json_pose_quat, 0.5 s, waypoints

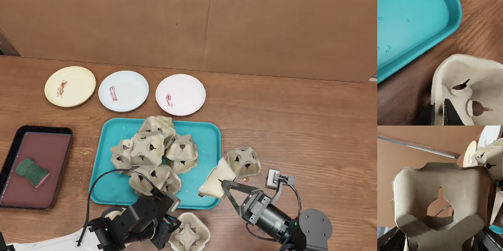R 223 -128 250, 57 82 -6, 18 -20 -96, 61. L 167 -15 48, 25 -68 -69, -57 -68 46, 8. Camera 51 -42 847, 47 2 -88, 7 -100 2
{"right": {"position": [0.223, -0.128, 0.250], "rotation": [0.621, -0.719, 0.125, -0.287], "gripper": 0.061}, "left": {"position": [0.167, -0.015, 0.048], "rotation": [0.320, 0.888, -0.237, 0.229], "gripper": 0.008}}

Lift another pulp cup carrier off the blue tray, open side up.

{"right": {"position": [0.223, -0.115, 0.250], "rotation": [0.620, -0.718, 0.132, -0.286], "gripper": 0.021}, "left": {"position": [0.167, -0.014, 0.046], "rotation": [0.322, 0.889, -0.235, 0.223], "gripper": 0.046}}
